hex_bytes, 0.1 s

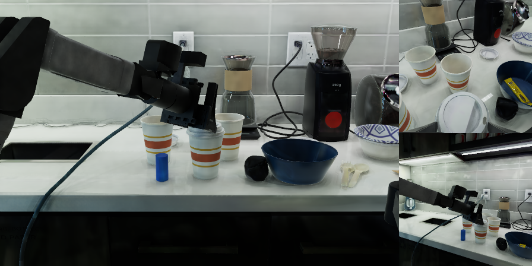R -1 247 881, 52 37 77, 83 0 -56, 74. Camera 374, 0 28 96, 100 0 0

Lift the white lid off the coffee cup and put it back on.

8228037F4800800800000
